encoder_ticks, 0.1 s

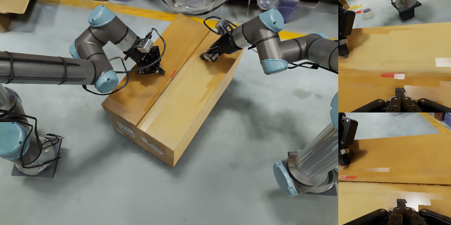R joints 110 -84 122 -149 -57 142, 399 -98 270, 9 61 -78, 91 -38 -19, 0. L joints 32 -81 122 -161 -115 -129, 316 66 273, -12 -61 -78, -91 38 -16, 0. Camera -255 -1 1157, 41 2 -91, 6 -100 0
3301,1096,3442,347,1400,3667,0,2408,1126,3437,213,736,578,0

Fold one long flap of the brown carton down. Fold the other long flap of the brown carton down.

3300,1092,3442,349,1401,3666,40,2409,1124,3436,218,736,579,40
